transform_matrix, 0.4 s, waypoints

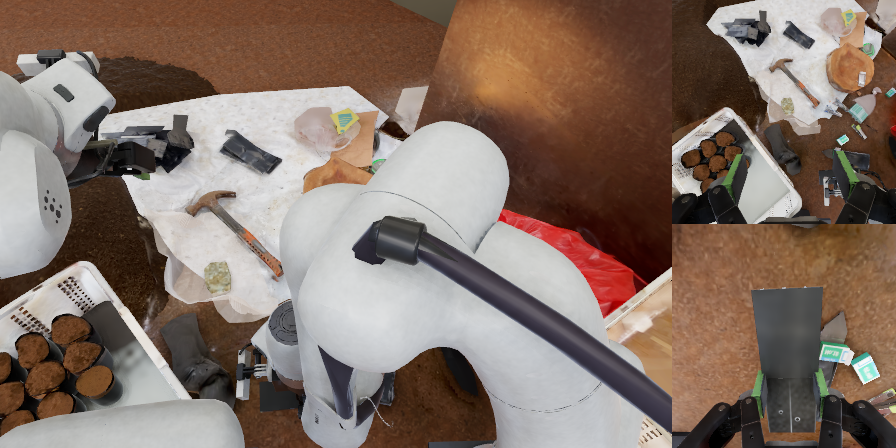R 191 64 116, 1 0 -100, 100 6 1, 49. L 347 302 588, 49 -2 -87, 4 -100 5, 88. Camera -111 17 1144, 55 -2 -83, -3 -100 0
right matrix: -0.059 0.998 0.012 0.191 0.998 0.060 -0.002 0.064 -0.003 0.012 -1.000 0.116; gripper: 0.049
left matrix: 0.871 0.041 0.489 0.347 0.059 -0.998 -0.021 0.302 0.487 0.047 -0.872 0.588; gripper: 0.088

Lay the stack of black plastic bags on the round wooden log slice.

right matrix: 0.049 0.998 0.046 0.361 0.999 -0.049 0.003 0.024 0.005 0.046 -0.999 0.140; gripper: 0.009
